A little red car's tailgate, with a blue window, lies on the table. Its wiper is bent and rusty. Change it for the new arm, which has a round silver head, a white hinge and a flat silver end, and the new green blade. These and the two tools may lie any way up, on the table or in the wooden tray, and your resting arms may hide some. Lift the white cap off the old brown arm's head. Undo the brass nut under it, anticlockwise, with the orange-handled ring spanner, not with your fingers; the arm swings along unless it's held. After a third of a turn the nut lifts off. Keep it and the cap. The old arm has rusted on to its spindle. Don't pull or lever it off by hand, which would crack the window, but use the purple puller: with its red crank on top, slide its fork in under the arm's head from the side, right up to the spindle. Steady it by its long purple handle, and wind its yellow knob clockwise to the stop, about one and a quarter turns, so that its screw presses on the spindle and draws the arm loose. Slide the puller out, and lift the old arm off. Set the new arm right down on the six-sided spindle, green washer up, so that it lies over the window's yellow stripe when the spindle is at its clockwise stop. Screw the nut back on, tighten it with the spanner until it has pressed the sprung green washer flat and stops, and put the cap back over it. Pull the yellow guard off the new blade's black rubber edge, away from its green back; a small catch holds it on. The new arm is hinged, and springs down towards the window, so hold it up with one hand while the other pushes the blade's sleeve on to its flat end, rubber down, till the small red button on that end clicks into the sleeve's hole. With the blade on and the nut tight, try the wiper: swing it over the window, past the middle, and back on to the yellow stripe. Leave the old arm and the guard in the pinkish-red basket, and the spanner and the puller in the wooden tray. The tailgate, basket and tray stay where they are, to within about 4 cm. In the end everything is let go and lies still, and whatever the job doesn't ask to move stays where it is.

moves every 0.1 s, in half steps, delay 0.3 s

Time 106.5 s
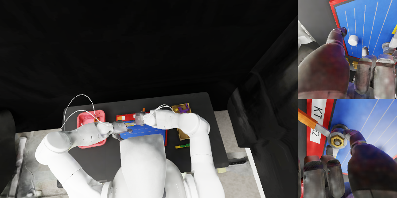C565 R481809350509594532595502468047e550705308 L453798320511599487569501572056e393689281

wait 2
R500490498
R498480496
R501468506495510510500
R505460515490518517500
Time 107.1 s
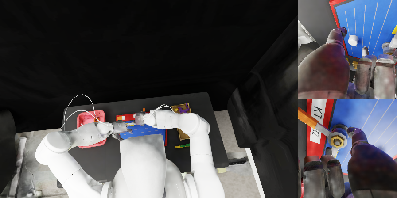C565 R481809349509594532595502468057e551705308 L453798320511599487569501572056e393689281

R511470527481530526500
R515482536474538536500
R516502538474540538500
R516514538474542536500
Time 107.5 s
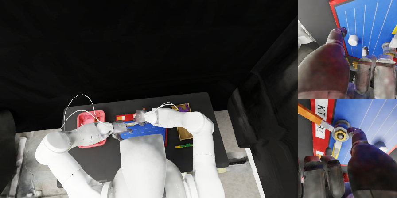C565 R481802351503597526590509458057e555703308 L453798320511599487569501572056e393689281

R515530532475540534500
R513540529477536534500
R508546519484524523500
R505548509491514513500
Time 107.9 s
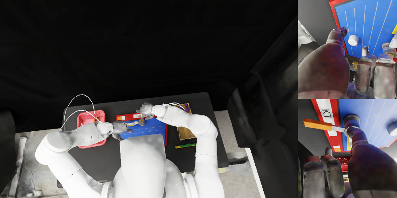C565 R484803360481598510569520430057e561712305 L453798320511599487569501572056e393689281

R498532502495506508500
R498520498
R498508498
hold
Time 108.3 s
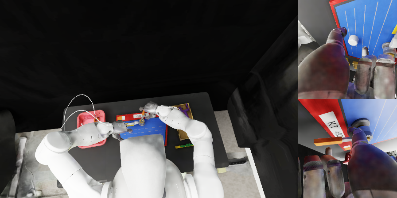C565 R486811364467594504553522418057e559723301 L453798320511599487569501572057e393689281

hold
hold
R504500500
R510500501
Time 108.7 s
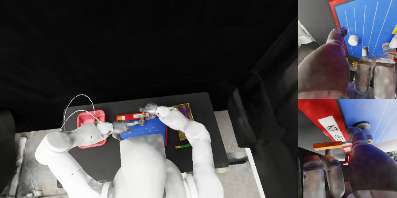C565 R486813364467594504553522418057e558725300 L453798320511599487569501572057e393689281

R522500498498500498500
R533500495
R545500492
R551500489
R552500483
R548500477
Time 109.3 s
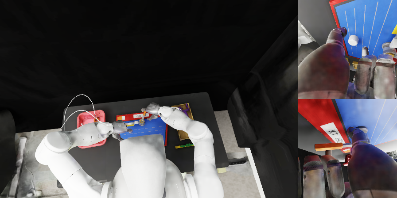C565 R491813363467594503553521418057e562723300 L453798320511599487569501572057e393689281

R545500468
R542500464
R534500461
R528502459
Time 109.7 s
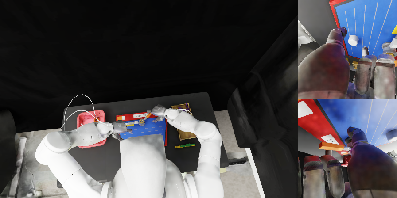C565 R501813358467594503553521418057e572721299 L453798320511599487569501572057e393689281

R519502470
R512500481
R507500491
R504500498
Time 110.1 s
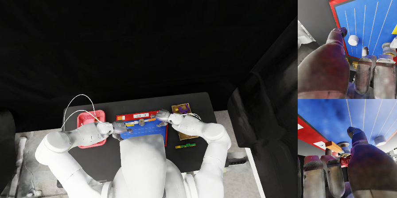C565 R507813349467594503553521418057e580718297 L453798320511599487569501572057e393689281

hold
hold
R500502496
R501502494
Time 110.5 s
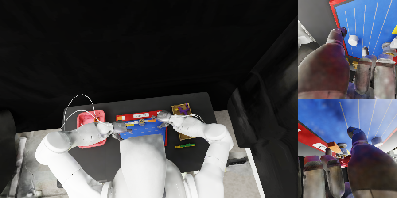C565 R508813348467594503553521418057e582717296 L453798320511599487569501572057e393689281

R503502492
R503502492
R503500492
R501500492
R501500494
R501500494
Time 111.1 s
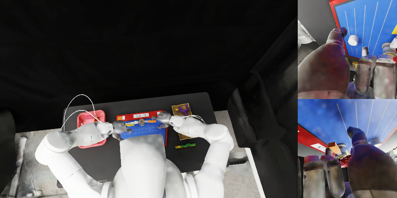C565 R508813346467594503553521418057e583717296 L453798320511599487569501572057e393689281

R501502492
R501502494
R501500492
R501500492
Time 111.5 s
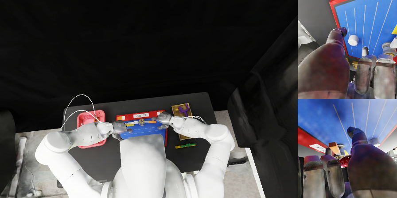C565 R509813345467594503553521418057e583716295 L453798320511599487569501572057e393689281

R501500492
R501502492
R501502494
R501500494
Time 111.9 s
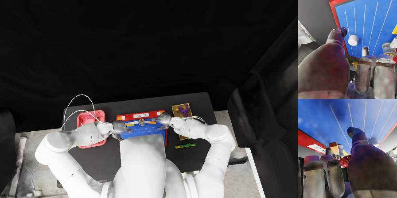C565 R509813344467594503553521418057e584716295 L453798320511599487569501572057e393689281

R501500492
R499502490
R499502490
R499502490
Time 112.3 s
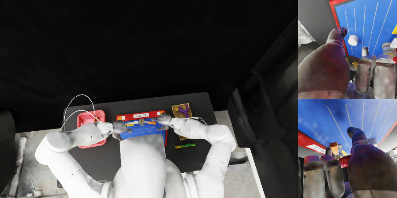C565 R509813343467594503553521418057e585716295 L453798320511599487569501572057e393689281

R500500500
R500500500500500500500
hold
hold
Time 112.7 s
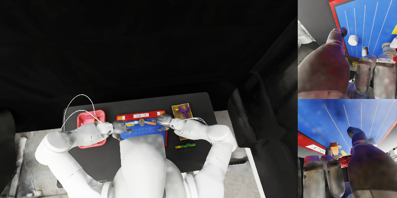C565 R509813342467594504552521417057e585716294 L453798320511599487569501572057e393689281

hold
hold
R498492502
R497482506
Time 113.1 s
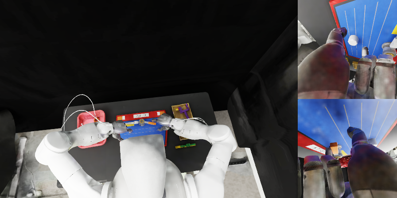C565 R509813342467594504552521417057e585716295 L453798320511599487569501572057e393689281

R468466515489510505500
R441454524479518510500
R411460530470524515500
R388468533464530519500
R414480520472520515500
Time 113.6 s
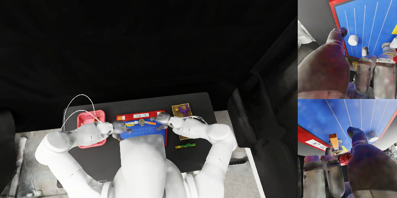C565 R504808344465594499548517414057e584715296 L453798320511599487569501572057e393689281

R447488513483512508500
R477496508492508503500
R494498501
hold
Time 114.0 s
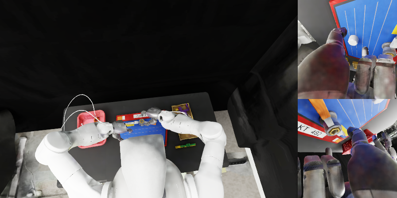C565 R486802349453587486531502405057e575717299 L453798320511599487569501572057e393689281

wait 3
R498510502502498500500
R496520502502496500500
R490536497502494500500
R488546497502494500500
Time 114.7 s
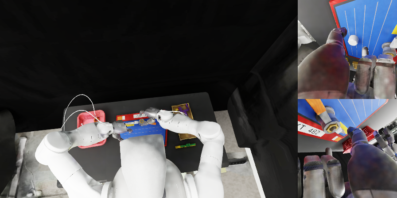C565 R484802349452587485529500404057e573718299 L453798320511599487569501572057e393689281

R488536495
R492522495
R496510498500498500460
R498502498500498500460
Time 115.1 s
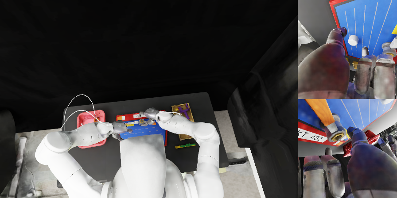C565 R483808350453587485532502405057e569723299 L453798320511599487569501572057e393689281

R502498500500500500462
R502500500500500500462
R500500500500500500462
hold
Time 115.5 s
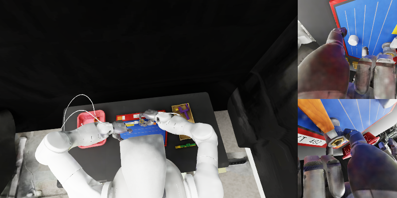C565 R482811349453587484534502406041e567724299 L453798320511599487569501572057e393689281

hold
R502494500 L512504497502494502500
R500488500 L525510494504490504500
R502476500 L553520489505480509500
R504466500 L578530483507468513500
R530468499500508500490 L584534480507466515500
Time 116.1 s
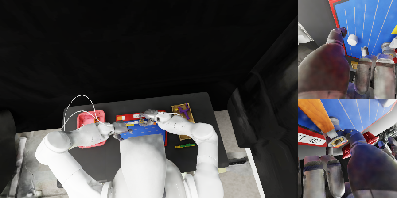C565 R482810349453587484534502406041e568723299 L454798320510599489567501574057e394689282

R557470497500516500490 L582534480507468515500
R591478495500522500490 L560524484505478511500
R615484495502528500490 L540516486503486506500
R623492494500530500490 L517508494502492502500
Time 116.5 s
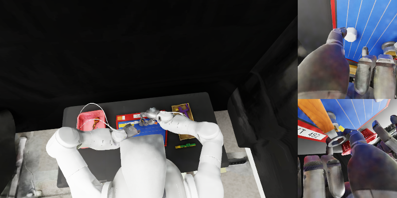C565 R486804348452587486530501405041e575719298 L470804317503600496548502588057e401693288

R625496494500530500490 L505502494
R625502494500530500490
R623506492500530500490
R622512490500530500490
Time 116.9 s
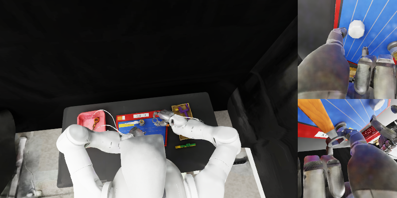C565 R506801347450587495513502401041e590714291 L477807315499600498539502592057e408698292

R621518492500528500490
R617524491500528500490
R615528491500528500490
R587544492500522500490
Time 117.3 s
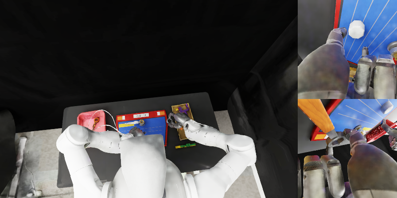C565 R536803345450586508488502401041e604710279 L477807315499600498539502592057e407698292

R561558494500514500490
R527560495500506502490
R504556496
R494536497 Le492508495
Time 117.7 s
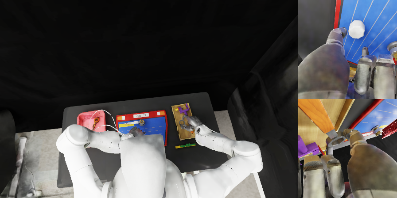C565 R558811344453587517470502405041e608712273 L477807315499600498539502592057e407698292

R494516497 Le490508495
R498506500
hold
hold
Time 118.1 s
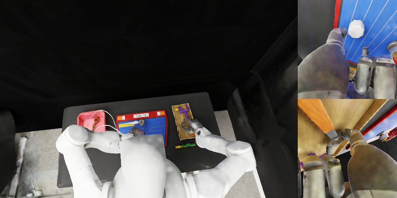C565 R560820344453586518468502405041e604718274 L477807315499600498539502592057e407699291

hold
hold
hold
hold
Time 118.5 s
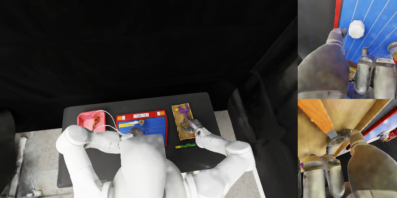C565 R560821344453586518468502405041e604718275 L477807315499600498539502592057e407699291

R500500500500500500521 L500508500
R500500500500500500521 L500514500500502500500
R500500500500500500518 L502524498
L502534498502504500500
L502532496
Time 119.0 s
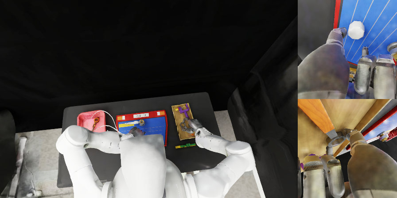C565 R560821344452586518468502405047e604718275 L477808315499600498539502592057e407700291

L502526498
R502492498 L500518500
R502486498 L500512498
R508474499 L502506498500500500482
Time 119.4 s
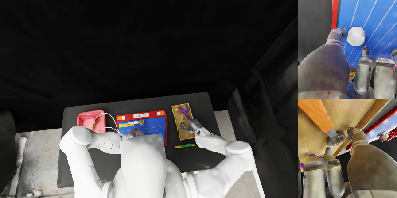C565 R560821344452586518468502405056e604718275 L477814315499600499541501591057e409704292

R510464497 L502504500500500500482e493510493
R512470497 L500504502500500500490e491510493
R508480499 L498504500
R504492498 L500502500500500500463
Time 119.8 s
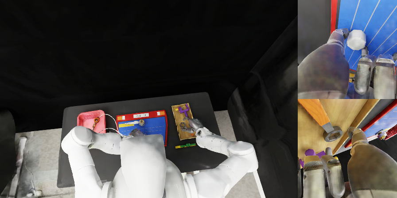C565 R560818343452586518468502405056e606716274 L477816314499600499541502591048e410706292

L500502500500500500464
L500502500500500500469
L500500500500500500469
L498500500500500500469
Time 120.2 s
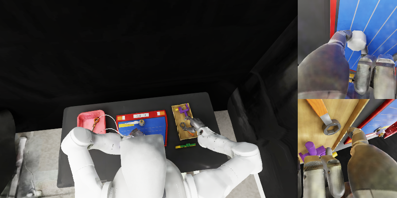C565 R561813343452586518468502405056e608712272 L477817315499600499541502591034e409707291

hold
R504498482500492500500 L500492500
R506496462500486500500 L500482500
R512492423498472498488 L499460514
R517488389496458498488 L499444526
R522488380498456498489 L502440559
R522488382498458500495 L504442585498500502490
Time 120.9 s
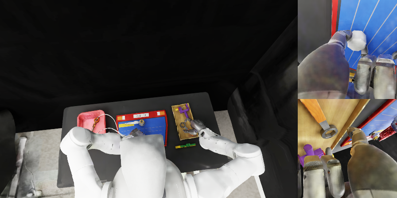C565 R562812336451586513477502403054e610710269 L477814315499600499542502591034e408705291

R516490415498470500500 L506456601
R511494451498482498500 L507470609
R502496478500492500500 L507494591
R500498496 L507512577498500502490
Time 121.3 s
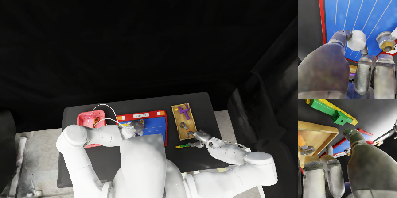C565 R565810313450587497507500400041e616704260 L478804326498600497541503591034e407698291

L506518543
L505514513
L502508502
hold
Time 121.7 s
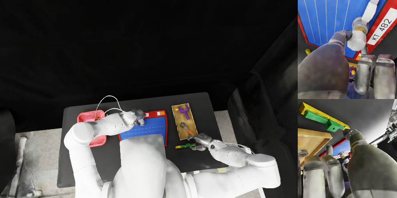C565 R566809307451587493514500401041e617702258 L479802347497600497541504591034e414699295

hold
hold
L500500502
L500502502498500498490
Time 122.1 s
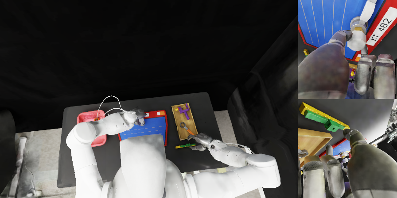C565 R566809307451587493514500401041e617702258 L479803348497600496541505591034e416701295

L502506502
L500506502
L500506500
L500508500
L500506500
L500504500
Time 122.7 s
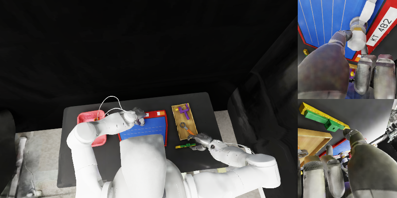C565 R566809307451587493514500401041e617702258 L479804349498600496541505591034e416702295

L500506500
L500508500
L500508500
L500508500
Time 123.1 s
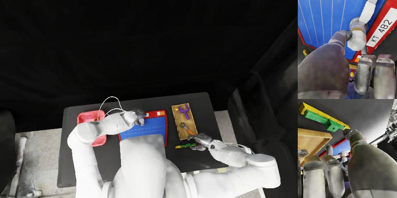C565 R566809307451587493514500401041e617702258 L479805349498600496541505591034e417702296

L500506500
L500506500
L500506500
L500506500
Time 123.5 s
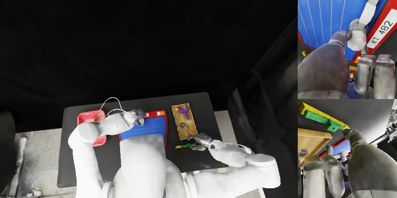C565 R566809307451587493514500401041e617702258 L479807349498600496541505591034e417704296

L500508502
L500508500
L500506500
hold
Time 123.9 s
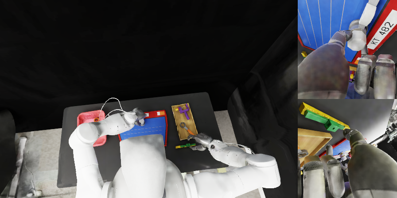C565 R566809307451587493514500401041e617702258 L479808349498600496541505591034e418704296

hold
hold
hold
R498510498 L500500500500500498526
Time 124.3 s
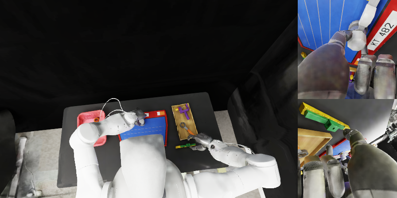C565 R566809307451587493514500401041e617702258 L479809349498600496541505591034e418705296

R494520497 L500500500500500498526
R488534497 L500500500500500500521
R486546497498500500500
R488538495
R492522495
R496510498500500502461 L500492500
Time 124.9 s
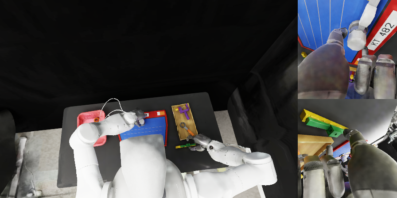C565 R565815307451587493514500401041e615706261 L479809349499600496541505591054e418705296

R498502500500500502461 L500486500
R500500500500500500488 L498474502
R500500500500500500488 L500464502
R500500500500500500488 L500470504
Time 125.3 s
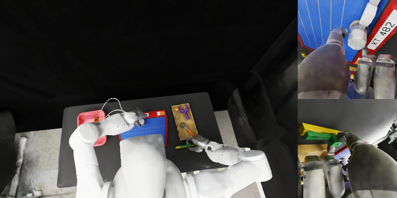C565 R564819306450587492514499401015e613709264 L479808349499600496542504591054e417704296

L500482502
L500492500
L498496502
L498500502
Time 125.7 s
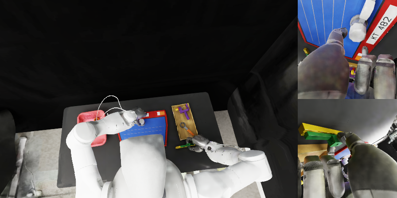C565 R564819306450587492514499401015e613709264 L479803349499600496542504591054e416701295

L500500500
hold
hold
hold
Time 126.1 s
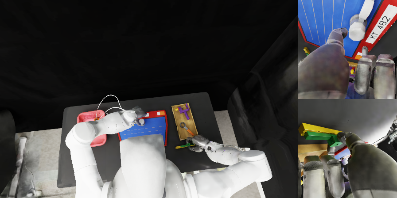C565 R564819306450587492514499401015e613709263 L479802349499600496541504591054e415700295

hold
R500492500 L498490498490494497500
R500482500 L494478495482490496500
R489462507502500498490 L488454495467480491494
R479446512506498499490 L487436491453470485494
R453438528514494497490 L483426490447466485491
R430436537520492496490 L483426488445464485494
R418436542524490496490 L483426490445464485494
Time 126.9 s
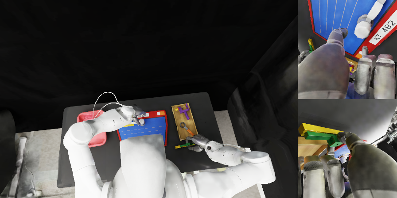C565 R562813306451587493515500401015e615706262 L478794347506597475531522593052e413698294

R413438544524488496490 L481426490445466485500
R411438544524488498490 L483428488447466485500
R411436544524488498490 L483430488449468485500
R411438544522488496490 L487452493463478490500
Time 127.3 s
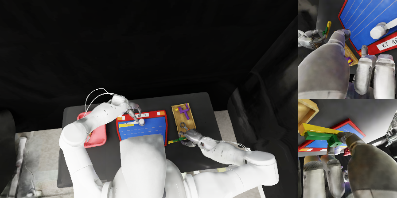C565 R549801313453588502520513403015e616702260 L475780345525580446513553584041e409695293

R409438543524488496490 L490472497478486494500
R407436543524488496490 L496486498490494497500
R409436543524488496490
R409436543524488498490 Le506488503
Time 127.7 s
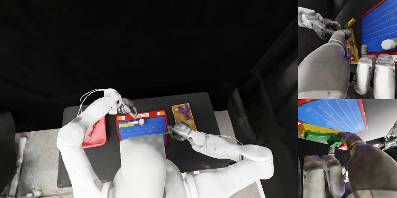C565 R529788322455588513530529409015e614702266 L472767343546553429504579561039e407693292

R408436541524488498490e465512549 Le508486503
R410438539524488496490e461512548
R414444536522490496490
R439458528516492498490
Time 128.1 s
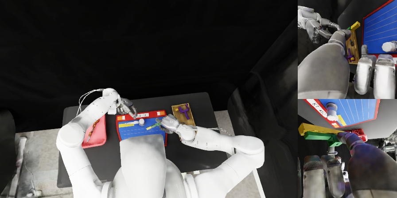C565 R508772333455585527539546420015e607703278 L471765342549549428503582558039e407692292

R462474516510494499490
R483488508
R494496501
hold
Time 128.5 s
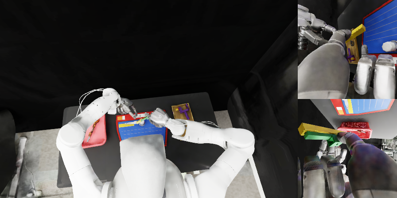C565 R493762340455582536545556430015e600704286 L471765342549549428503581558039e408692292

hold
L505506494498500498500
L509514489496502496500
L516522477492504495500
L521528470492506495500
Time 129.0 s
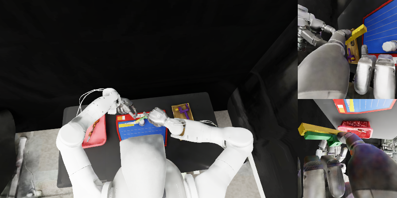C565 R491761341455581537546557431015e599704288 L471765342549549428503581558039e408692292

L516520475496504498500
L510512485
L503504492500500500462
L500502498500500500462
